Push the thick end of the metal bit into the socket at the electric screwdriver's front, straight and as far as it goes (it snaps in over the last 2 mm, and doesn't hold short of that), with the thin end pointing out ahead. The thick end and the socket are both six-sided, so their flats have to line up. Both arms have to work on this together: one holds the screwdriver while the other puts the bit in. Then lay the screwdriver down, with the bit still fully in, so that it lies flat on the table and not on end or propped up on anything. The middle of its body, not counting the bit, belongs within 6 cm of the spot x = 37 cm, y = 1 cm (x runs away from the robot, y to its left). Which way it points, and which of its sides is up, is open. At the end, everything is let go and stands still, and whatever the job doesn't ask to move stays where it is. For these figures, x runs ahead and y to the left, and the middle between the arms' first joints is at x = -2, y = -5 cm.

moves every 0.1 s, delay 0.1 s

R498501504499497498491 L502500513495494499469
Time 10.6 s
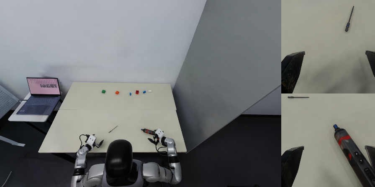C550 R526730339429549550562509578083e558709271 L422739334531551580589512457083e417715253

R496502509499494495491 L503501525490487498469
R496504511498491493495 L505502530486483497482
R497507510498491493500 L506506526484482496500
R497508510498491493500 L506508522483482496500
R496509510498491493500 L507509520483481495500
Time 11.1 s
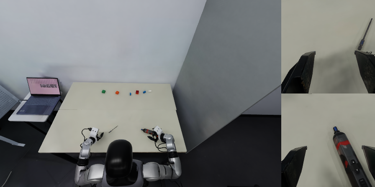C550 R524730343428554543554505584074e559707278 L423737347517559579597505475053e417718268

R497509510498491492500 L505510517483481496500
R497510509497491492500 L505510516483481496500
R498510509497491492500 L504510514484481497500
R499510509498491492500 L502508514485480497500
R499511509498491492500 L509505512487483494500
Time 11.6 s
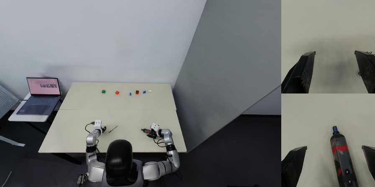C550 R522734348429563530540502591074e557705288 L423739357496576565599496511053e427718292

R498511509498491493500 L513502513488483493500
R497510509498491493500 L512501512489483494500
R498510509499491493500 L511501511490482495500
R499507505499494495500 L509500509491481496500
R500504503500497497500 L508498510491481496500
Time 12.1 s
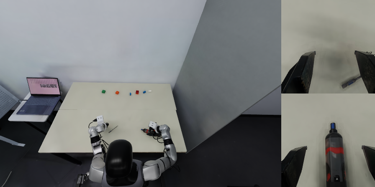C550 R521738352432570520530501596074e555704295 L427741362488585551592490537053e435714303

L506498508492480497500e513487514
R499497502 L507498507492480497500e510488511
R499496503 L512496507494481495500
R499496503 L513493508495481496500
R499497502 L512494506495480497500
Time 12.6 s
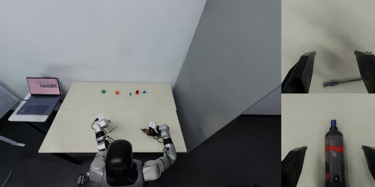C550 R521739352433572519528501596074e554704296 L430742364482592534575491566053e442710308

Re503494501 L510494504495480498500
Re503494501 L510493503496480498500
L511493503496480498500
L511492502497479498500e521487507
L511492501497479499500e523486507
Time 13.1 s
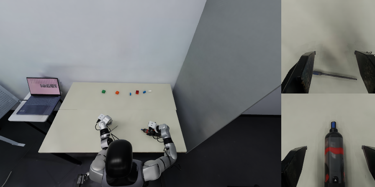C550 R520739352433572519527500596074e554703296 L434743363480597517545494589053e449707311

L509492499497479499500
L505492498498478500500
L508491498498479500500
L509491498499478501500
L508489498500478501500
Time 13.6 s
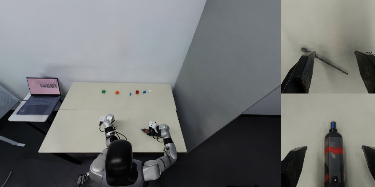C550 R520739352433571519528500596074e555703296 L439744361482598505516498599053e457703313

L509490497500479501500
L508489498501480502500
L506488499501482503500
L505488501502486503500
L506488502502489503500
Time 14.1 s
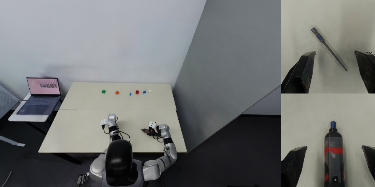C550 R521739352433571519528500596074e555703296 L443744357485599495483503599053e463699313

L507488502503490503500
L507487503503489503500
L504487504503491503500
L501487507503496504500
L501487508504501504500e505490501
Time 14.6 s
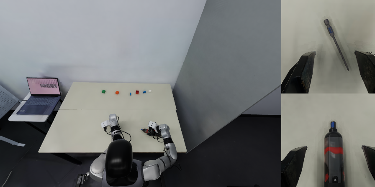C550 R521739352433571519528500596074e555703296 L445745354487599490465505593053e466697313

L501486509504503504500e505491501
L499486509504503504500
L499488509504503504500
L499488509504503504500
L499491506503502503500
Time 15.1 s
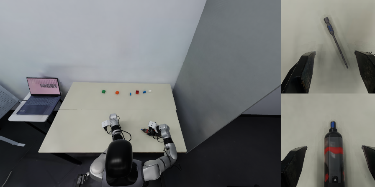C550 R521739352433571519528500596074e555703296 L446743355485599492465503594053e467696313

L500495503
L500498501
hold
hold
hold
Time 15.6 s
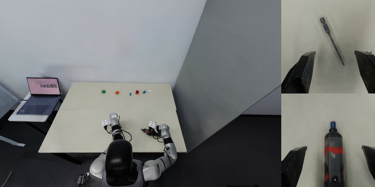C550 R521739352433571519528500596074e554703296 L446742356484598493466501594053e467696313

R497507502500500500492 L496507499500500500486
R493514503500500500492 L493514497500500500486
R493520503500500500488 L493520496500500499479
R496523501500500500492 L495522497500500499485
R499521501 L499521498500500498492
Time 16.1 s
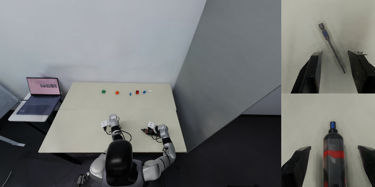C550 R519743353432571519528500596062e553705297 L443746355482598494467500594030e467697313

R500519499 L501518499e497499502
R500515498 L501514499e498496502
R499512498 L499512497
R499508498 L499509497
R499505498 L499505498
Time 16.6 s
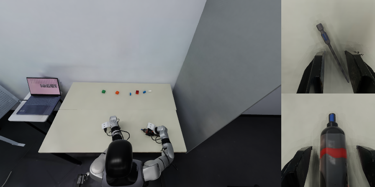C550 R519748353432571520528500596060e551707297 L444751355484598495467500595026e466697313

R499503498499499499460 L499505498499499500475
R498503498499499499460 L500505498499499499475
R498503498499499500460 L500505497498499499488
R499502499499500500467 L500505496
R499502499499500500466 L500505496
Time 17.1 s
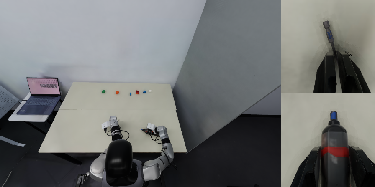C550 R519749353432571519528500596034e551707297 L443751356483598495467499594004e466697313

R499502499499500500466 L500505496
R499486499 L500492497499508500497
R499470498 L500479497499516500497
R498471499 L499480498499513500497
R498480502 L497486501500506501497
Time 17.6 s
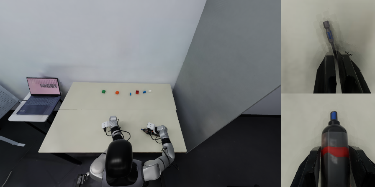C550 R519744352434573518528502596034e552706297 L444747355484599496479501598004e468697312

R499489504503499502490 L499495501
R500491504503500501490 L498496502
R500491505503500501490 L499496502
R501492504 L499496502
R501493503 L499496502
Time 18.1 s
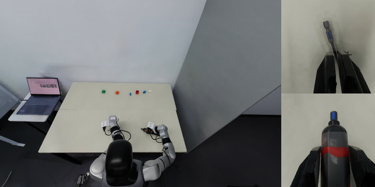C550 R518743352433572518528502596034e553705297 L444747355483598495480502598004e468696312

R500496502 L500498501
R500498501
hold
hold
hold
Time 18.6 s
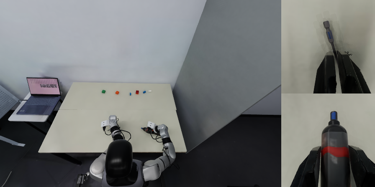C550 R519742353432571519528501596034e553704297 L444746355483598495480501598004e468696312

hold
L498497503501509500497
L497495506501517500497
L496493508500522501497
L495493508500523502497
L496494508500524502497
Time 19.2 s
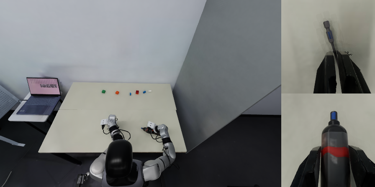C550 R519742353432571519528501596034e553704297 L442744357481598499501501600004e467695313

L497495508500525502497e495493505
L496496507500524502497e494493505
L498498504499524502497
L499499504499524503497
L498497505499524503497
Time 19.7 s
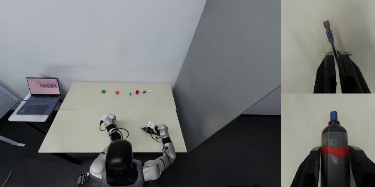C550 R519742353432571519528501596034e553704297 L440741360479597506532501595004e464693315

L497497504499524504497
L498498504499524504497
L499499504500524504497
L498498504500524504497
L498498503500524505497
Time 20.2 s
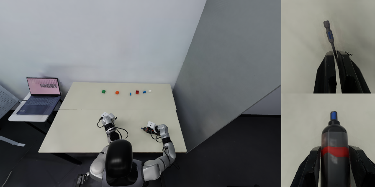C550 R519742353432571519528501596034e553704297 L438739363475596514563504578004e460694316

L498498503499523505497
L499499503500523505497
L499499503500523505497
L501500504499523506497
L502499504500515503497
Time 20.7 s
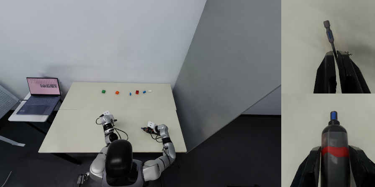C550 R519742353432571519528501596034e553704297 L436738364472593523584513552004e455697316

L504500500500508499497
L504501499501510499497e475516496
L502500499501517502497e465518494
L508499502502524501497
L515496505503526501497
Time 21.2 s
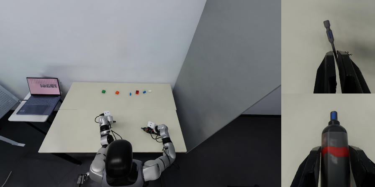C550 R519742353432571519528501596034e553704297 L433738364469591528591521536004e446701314

L510498503502524503497
L509499502502523504497
L507498502502523504497
L508499501502523503497
L506498501502522504497
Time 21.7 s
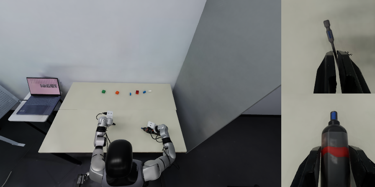C550 R519742353432571519528501596034e553704297 L433737366470587540595531503004e435701312

L507499501503522504497
L505498501504522505497
L503497502505521505497
L505496502505521505497e477484492
L505496502505520505497e479483493
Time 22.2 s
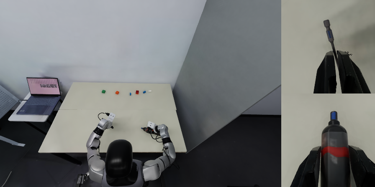C550 R519742353432571519528501596034e553704297 L433737365475582551586544472004e426697309

L508496502504520504497
L511497501504521503497
L506493504507520505497
R490494501 L506491505508520505497
R480489502500499500490 L508489506509521505497
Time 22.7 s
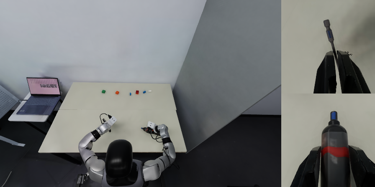C550 R518742353433571519528501596034e553704297 L434738364482578560567554449004e418691305

R471489502 L508488507510521505497
R467494500 L508488507510520505497
R466499499499498500490 L509487507510520506497
R466500500 L508486507510520506497
R466500501 L509486507511521506497
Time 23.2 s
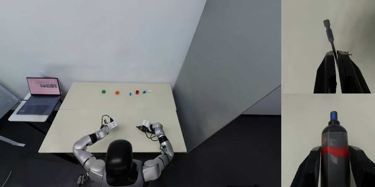C550 R506737354432571518526501596034e550705301 L435739363493573568540565435004e413687301

R467501501499498498490 L509486506511521506497
R468502501 L510486506512521506497
R468502502 L510486506512520506497
R468503502500499499490 L510486506512520506497
R467503502 L509487505512520507497
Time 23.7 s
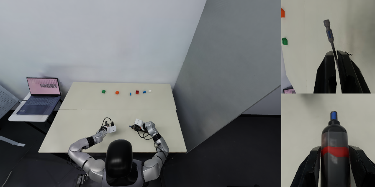C550 R490736355431570516524501597034e542706307 L437739362508565575507575434004e410685296

R467503502500498499490 L508486505512520507497
R468504502 L509487505512520507497
R471504502 L508487505512518506497
R475505502500499498490 L507486506512515505497
R480504502 L505486506511512504497
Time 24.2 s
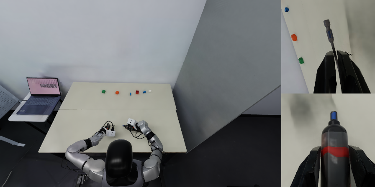C550 R477737355430570515523502597034e533707311 L440739360523559577479580444004e408683293

R487503501 L504487507508507502497
R488502500 L502487508508506501497
R488502500 L502486508508505501497
R487502500 L502486508508505501497
R488502500501498498490 L502486508507504501497
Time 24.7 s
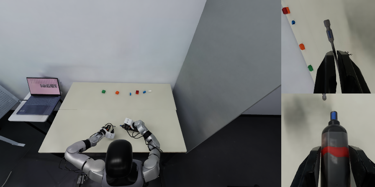C550 R472738356431571515523502597034e529706312 L441739359529557577469581451004e408683292

R488502500501498499490 L502486509507504500497
R488502500 L502486509507504500497
R488501500 L502485509508504500497
R491500500502498499490 L501485509507502500497
R494500499502498499490 L500485510506500499497
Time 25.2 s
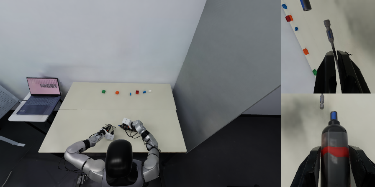C550 R469738356431571514523503597034e526706313 L442739358534556576463582456004e407683292

R496500499502498499490 L500486510505499498497
R495500499 L500485510505499498497
R495500499 L500485511506499498497
R496500499 L501488509505499498497
R496500498 L500492506503499499497
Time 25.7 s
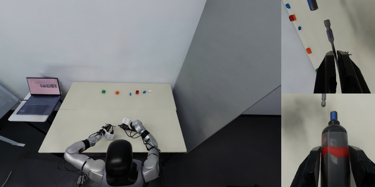C550 R468738356431571515522502597034e526706313 L442737359534554577463583458004e407683292

R497499499 L501495503
R498499499 L501498501
hold
hold
hold
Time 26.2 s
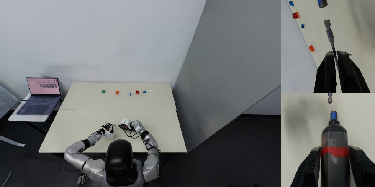C550 R468738356431571514521501598034e525706313 L442735361533552579464584460004e407683292

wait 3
L503501501
L505502502
L507502502
L508502503
L506501502
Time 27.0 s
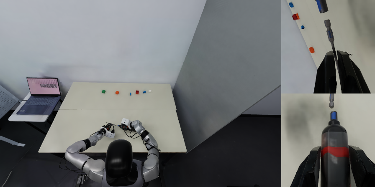C550 R468738356431571514521501598034e525706313 L444736361533552579464584460004e408684293

L504501501
hold
hold
hold
hold
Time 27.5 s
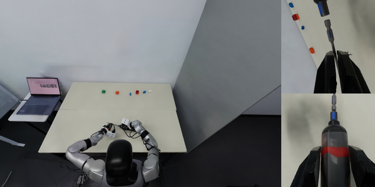C550 R468738356431571514521501598034e525706313 L445736362533552579464584460004e408684294

hold
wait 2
L502499500
L503499500
L504500499
L505500499
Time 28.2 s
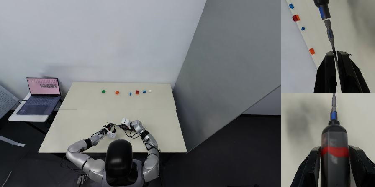C550 R468738356431571514521501598034e525706313 L446736362533552579464584460004e408684294

L503499499
hold
hold
hold
hold
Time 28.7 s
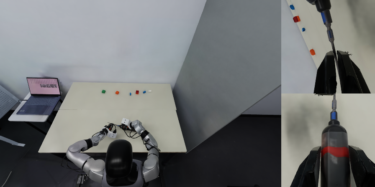C550 R468738356431571514521501598034e525706313 L447736361534552579464584460004e409685294

L502500499500499499497
L505501498499498497498
L505502498499497497498
L507501498499499497498
L507500498
L508501498
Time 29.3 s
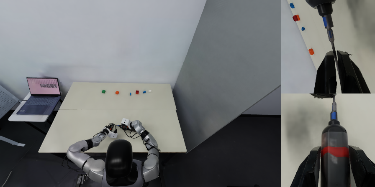C550 R468738356431571514521501598034e525706313 L448737361533552579467585458004e409685295

L507501498
L505500499
L503500499
L503500499
L503500499
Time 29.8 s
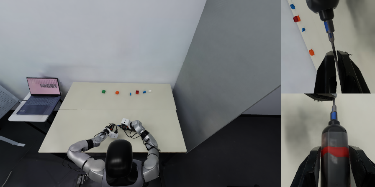C550 R468738356431571515521501598034e525706313 L449737361533552579468585458004e409686295

L503500499
L503500499
L502500499
L502500499
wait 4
L501500500500500500522
L501501500500500500522
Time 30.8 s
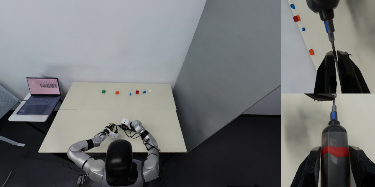C550 R468738356431571515521501598034e525706313 L450737360534551579468585458009e409686295

L499500501501499500516
L494500502
L494500502
L497500501
L498501501
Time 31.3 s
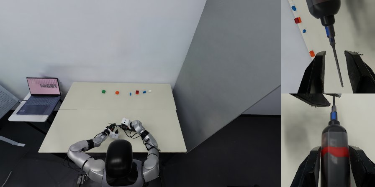C550 R468738356431571515521501598034e525706313 L451737360534551579468585459025e409686295

L494495492
L491489483
R496502511500505500490 L485485478
R491504521500510500490 L485486478
R490508527500515500490 L480488484
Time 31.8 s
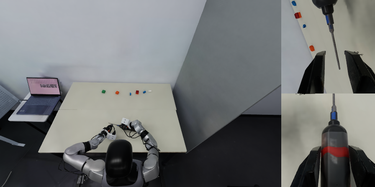C550 R466739357431571516524501597034e524706313 L445732356531551580469585458025e406682289

R493511526500515499490 L478491488499503500500
R499510520500511499490 L485495493499503500500
R500511514500509499490 L486497497
R500511510501508499490 L487498498
R499511507501507499490 L485498499
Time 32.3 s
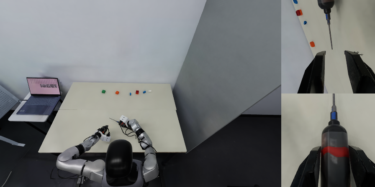C550 R463744365436572527541502591034e515705314 L437728351533551579469585458025e404677281

R499509506501505500490 L487499499
R501508504500504499490 L489500500
R500507503500503499490 L492500500
R500507502 L495501499
R499507501 L497501499
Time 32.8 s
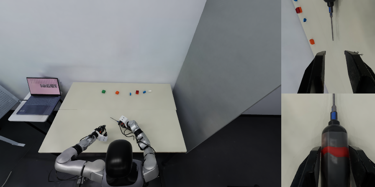C550 R463747367438572532547502588034e513705314 L433728351534551579469585459025e404675279

R499507501 L497501499
R499506500 L497501499
R500504500 L497501499
L499501500
R501502499
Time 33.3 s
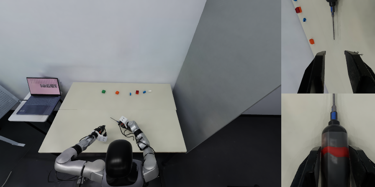C550 R462749368438571532547501588034e512705314 L432728351534551579468585458025e404675279

R501502499
R501502499
R501502499
hold
hold
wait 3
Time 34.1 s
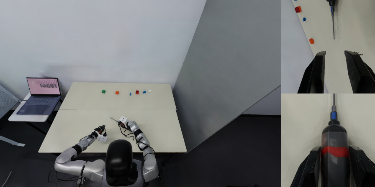C550 R462749368438571533547500588034e512705313 L432728351533551579468585458025e404675279

hold
R501501499500500500524
R501501499500500500524
R500500500500500500520
R499498502
R499498501
R498498501
